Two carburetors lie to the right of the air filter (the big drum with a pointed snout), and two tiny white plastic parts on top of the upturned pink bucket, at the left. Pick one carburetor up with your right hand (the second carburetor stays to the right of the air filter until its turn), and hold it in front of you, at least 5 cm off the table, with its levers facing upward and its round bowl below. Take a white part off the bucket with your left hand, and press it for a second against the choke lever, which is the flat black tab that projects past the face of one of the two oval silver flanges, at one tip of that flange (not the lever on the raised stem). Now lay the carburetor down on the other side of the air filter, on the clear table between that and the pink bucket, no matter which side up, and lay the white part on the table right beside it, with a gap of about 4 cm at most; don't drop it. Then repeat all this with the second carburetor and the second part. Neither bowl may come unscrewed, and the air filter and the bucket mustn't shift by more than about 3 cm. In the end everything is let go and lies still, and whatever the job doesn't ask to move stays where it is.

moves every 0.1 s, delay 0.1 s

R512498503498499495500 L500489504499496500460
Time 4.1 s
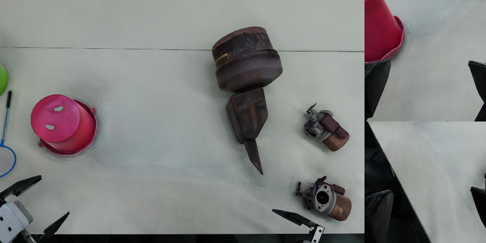C577 R542655236421544542546499589080e565617176 L444661252554552566568519429080e437622184

R523495506495498491500 L500478509498493499460
R546491512490497482500 L499459522495482499460
R561487517488497476500 L498447531493474498479
R573489521487497472500 L499457534491467498491
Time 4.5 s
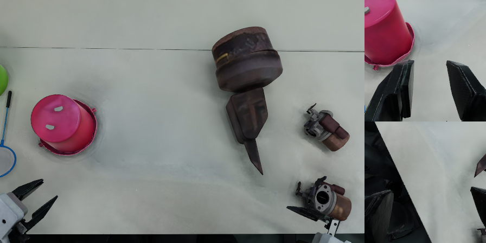C577 R552653238426559534541500591080e570614180 L443653256546555570577515438031e436620184

R577491522487498471500 L500474534489465497500
R570496519488499474500e524470540 L498492527488467498500
R564500515488500476500e518471538 L498502519487471498500
R546502510492500483500 L497508508489479499500
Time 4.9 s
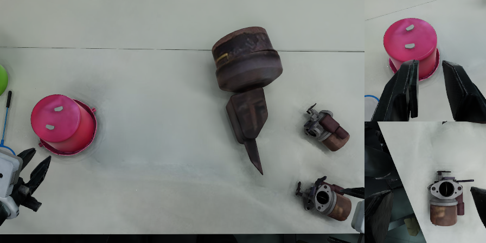C577 R575651245449584517536503593080e581604193 L444642269518560578596508472026e432622192

R533501508496501489500 L498509503491486500500e501510524
R518501503498501494500 L497507499494493501500e497500510
R510499503499500497500e501494506 L499503500497497500500
R505498502e501495503
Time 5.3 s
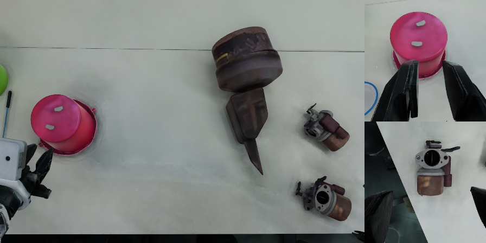C577 R585652247459591511536505593080e583600199 L443644270507566575599505486026e433627201

R504497503
R502497504 L498500501
R502497504 L498500501
R502497504
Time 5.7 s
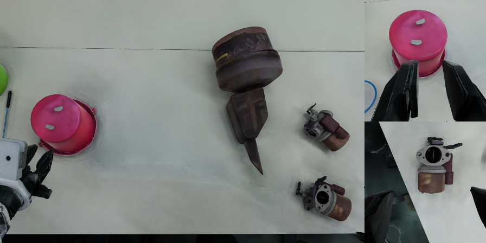C577 R585652246460591510535505593080e583599200 L443644270507567574599505487026e433627201

R502497503
R501498502
R500499502
hold
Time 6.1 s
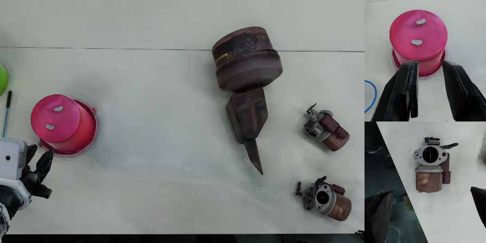C577 R586651247460591511536504593080e583599200 L443644270507567574599505487026e433627201

hold
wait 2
R497511502
R494521506
R491540507499499499500
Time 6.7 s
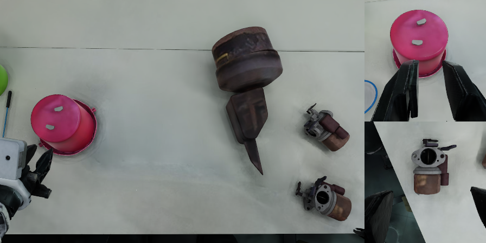C577 R584653250459590513536502593080e583601202 L443644270507567574599505487026e433627201

R491554503497498499500
R493554497496499499500
R497546491495499498500
R500533490496499497500
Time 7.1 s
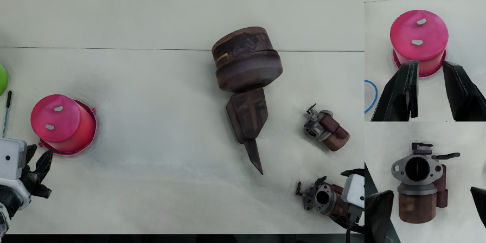C577 R582669252459590513537503593080e582609206 L443644270507567574599505487026e433627201

R499524494497498498500
R500514496
R500507497
R501503496
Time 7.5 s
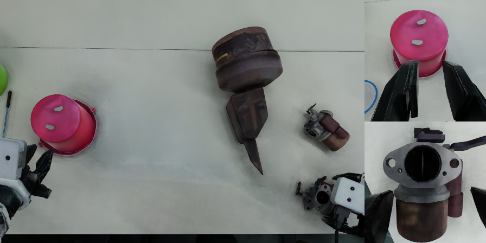C577 R581674251460591512536504593080e581613207 L443644270507567574599505487026e433627201

R499502498
R499502498
R499502498
hold
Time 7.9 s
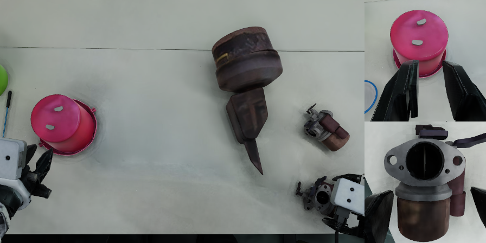C577 R582675251461591511536504593080e581613207 L443644270507567574599505487026e433627201

hold
hold
hold
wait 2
R500500500500500500460
